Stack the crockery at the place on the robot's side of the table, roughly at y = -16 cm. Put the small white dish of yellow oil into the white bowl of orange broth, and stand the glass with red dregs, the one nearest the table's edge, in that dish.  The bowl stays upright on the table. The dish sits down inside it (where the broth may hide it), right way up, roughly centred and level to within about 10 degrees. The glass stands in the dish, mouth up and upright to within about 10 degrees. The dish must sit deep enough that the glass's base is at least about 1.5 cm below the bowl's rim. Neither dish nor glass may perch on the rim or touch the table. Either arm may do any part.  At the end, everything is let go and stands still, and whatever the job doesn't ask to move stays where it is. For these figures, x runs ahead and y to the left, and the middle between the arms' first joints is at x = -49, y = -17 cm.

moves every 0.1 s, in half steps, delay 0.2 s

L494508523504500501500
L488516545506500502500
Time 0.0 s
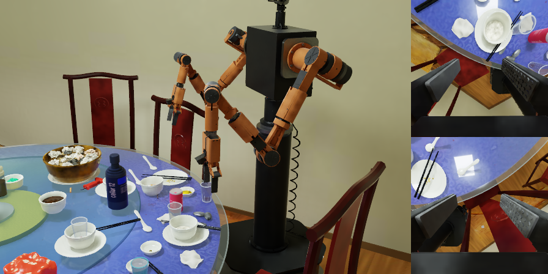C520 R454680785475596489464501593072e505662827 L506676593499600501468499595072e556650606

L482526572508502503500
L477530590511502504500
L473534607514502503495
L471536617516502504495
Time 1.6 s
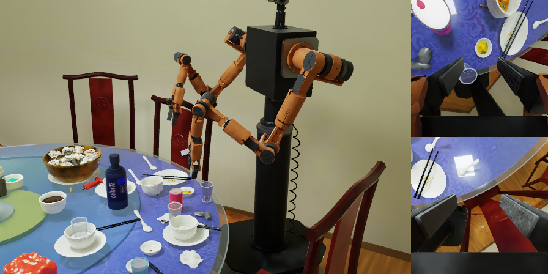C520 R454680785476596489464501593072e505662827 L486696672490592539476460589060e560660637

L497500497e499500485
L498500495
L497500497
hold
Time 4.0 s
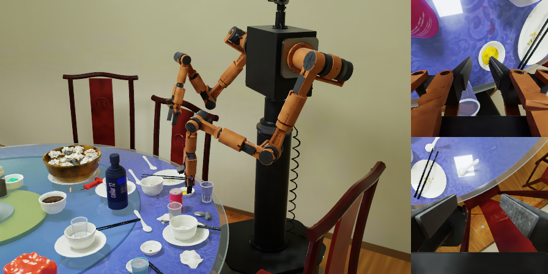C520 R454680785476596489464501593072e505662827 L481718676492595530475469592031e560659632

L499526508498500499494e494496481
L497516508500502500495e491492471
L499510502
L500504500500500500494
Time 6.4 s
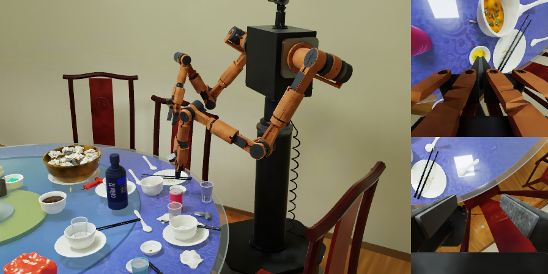C520 R454680785476596489464501593072e505662827 L466704683483591539465458584000e551653628

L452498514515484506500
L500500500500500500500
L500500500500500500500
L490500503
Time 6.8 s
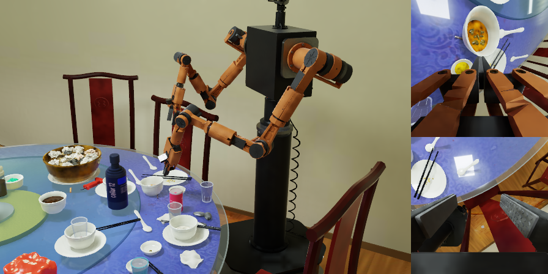C520 R454680785476596489464501593072e505662827 L458704685476586544458449575000e550652628

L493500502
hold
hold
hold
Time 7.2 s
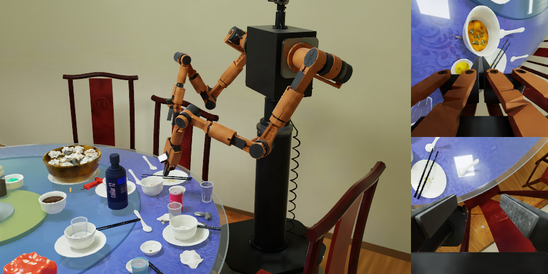C520 R454680785476596489464501593072e505662827 L457704686475586545457448574000e552653628

L525518490496498499514
L550538480493496495511
L567554476489494494522
L569556474489494494514e552532475
L561550478491496495518e545524472
L548540479491496495511
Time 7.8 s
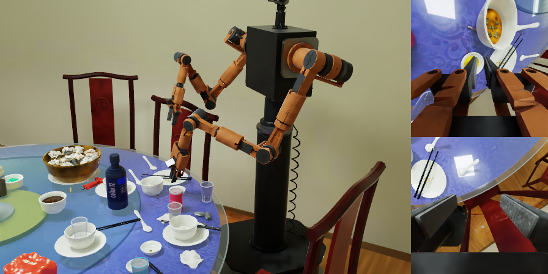C520 R454680785476596489464501593072e505662827 L469713682476589539452454575021e558658627

L525520490497498497507
L508506496
hold
hold
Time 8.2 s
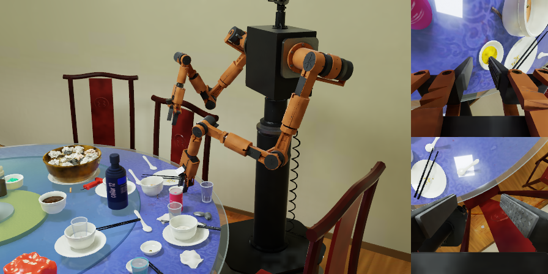C520 R454680785476596489464501593072e505662827 L476718680478591536450458576030e564661624

hold
L495518507497500501494
L490538515497500501494
L489532513500500500491
L494524511
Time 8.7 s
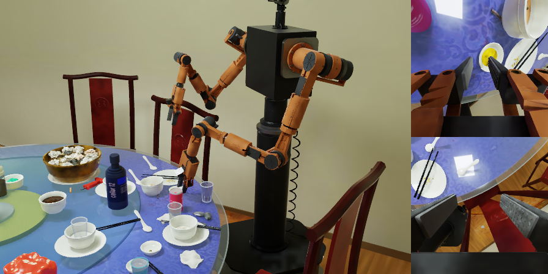C520 R454680785476596489464501593072e505662827 L474722680477591535450458576025e564661624

L495514507
L496510505
L499506502499500502494e496496488
L500500500499500502494e497496486
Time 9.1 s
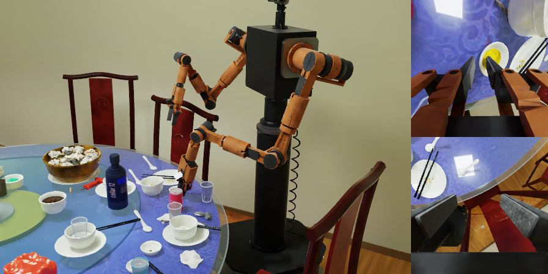C520 R454680785476596489464501593072e505662827 L473726682478591535450458576021e563661626

L501500498500500500489
L500500500500500500491
L500500500500500500493
L500500500500500500495
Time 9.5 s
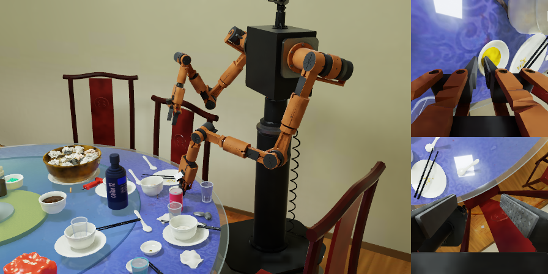C520 R454680785476596489464501593072e505662827 L473725683476590536451457576008e563661625

L500500500500500500495
L500500500500500500495
L500502500500500500504
hold
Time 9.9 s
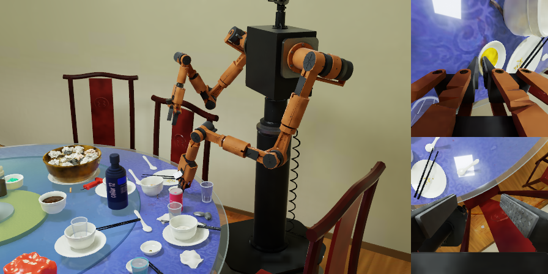C520 R454680785476596489464501593072e505662827 L472725683476590536451457576007e563661625

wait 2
L501482498
L501464498502498501500
L501444498
L501432498504500501500
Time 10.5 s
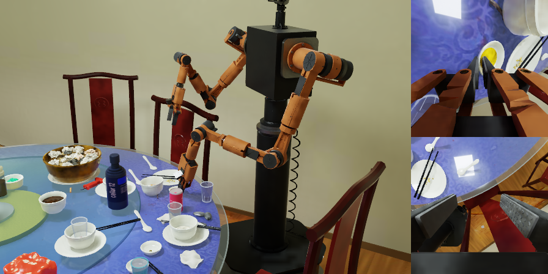C520 R454680785476596489464501593072e505662827 L473722683476590536451457576005e563660624

L491426501507498505504
L486430503507498505500
L468446512505498504500
L453462517505498504500
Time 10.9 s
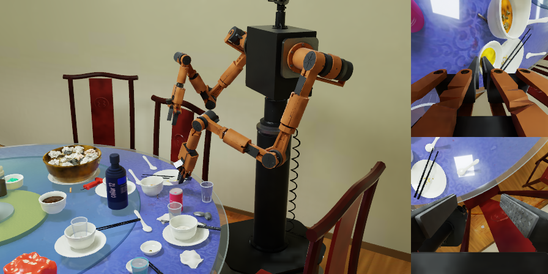C520 R454680785476596489464501593072e505662827 L472708683474589539451453574005e560659623

L445482522508498503500e461474502
L438494524508498503500e458470504
L449502517
L459498519503498503500
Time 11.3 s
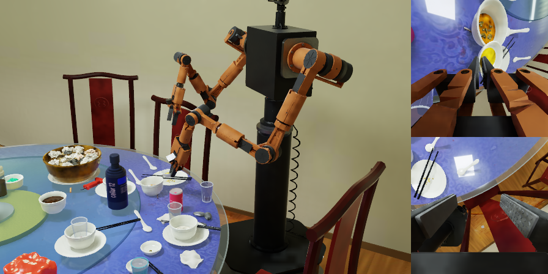C520 R454680785476596489464501593072e505662827 L461704686472586542450450570005e554655624

L477496511
L495498502e495494492
Le497496490
hold
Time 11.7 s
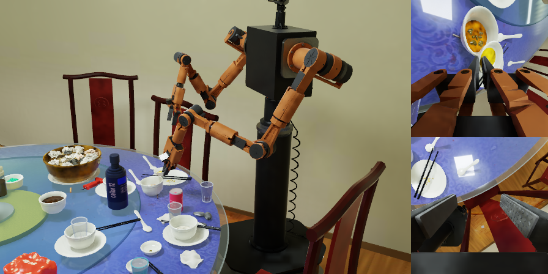C520 R454680785476596489464501593072e505662827 L456704689471585543450448569005e550652626

hold
hold
L482500491499500497500
L466500481495502496500
L454502474492502497500
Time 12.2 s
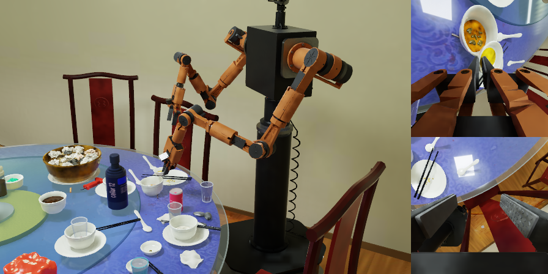C520 R454680785476596489464501593072e505662827 L455704688472586543450449570005e548650625

L450506475491500495500
L466520483488500491500e450446503
L481534493486500491500e456452509
L491540497488500493500
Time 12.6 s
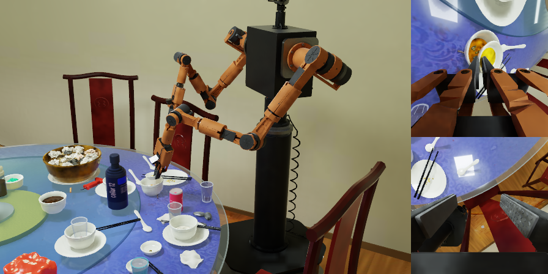C520 R454680785476596489464501593072e505662827 L446706682475590536448456573005e539642626

L495540502489500494500
L498530506495502496500
L496518505e489488500
L499514502e494490493
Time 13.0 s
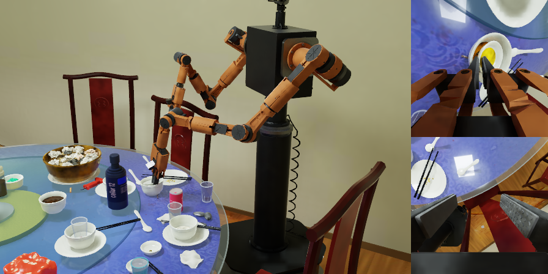C520 R454680785476596489464501593072e505662827 L445715682480593530446464576005e534636629

L498508499
L497504503500500500514
L495498507500500500508
L496496505500500500506
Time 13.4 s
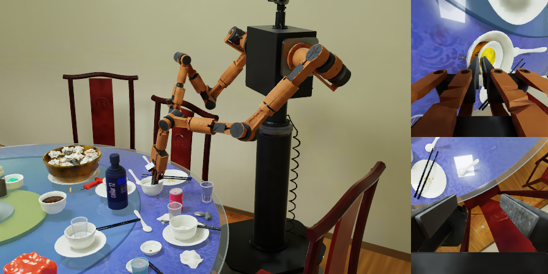C520 R454680785476596489464501593072e505662827 L444717683480593530447464576007e533635630

hold
hold
hold
L503486497
